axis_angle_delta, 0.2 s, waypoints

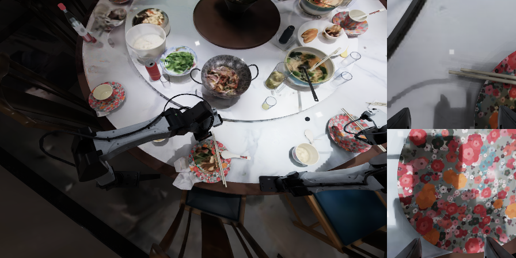R 221 -734 116, 18 -16 -97, 35 -91 22, 45. L 239 -39 109, 17 -47 -87, -93 -37 2, 62. Camera 42 1 718, 31 3 -95, 2 -100 -3

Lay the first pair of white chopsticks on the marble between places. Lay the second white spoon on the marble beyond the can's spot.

right position: 1.1 -2.4 0.6; rotation: -0.09 -0.48 0.87 4.1; gripper: 4.6
left position: -2.5 -3.2 1.1; rotation: -0.33 -0.07 -0.94 7.3; gripper: 5.7
